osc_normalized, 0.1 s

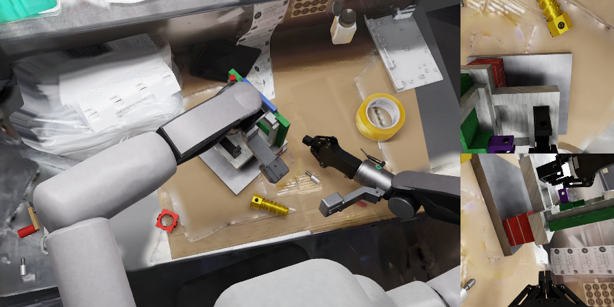R 389 -231 67, 82 53 -21, 34 -17 92, 0. L 463 -38 105, 23 10 -97, -40 92 0, 23. Camera 108 61 1099, 29 -10 -95, -34 -94 0

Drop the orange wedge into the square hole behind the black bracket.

[0.000, 0.000, 0.000, 0.000, 0.000, 0.000, 1.00, -0.003, -0.001, -0.010, 0.000, 0.000, 0.000, 1.00]
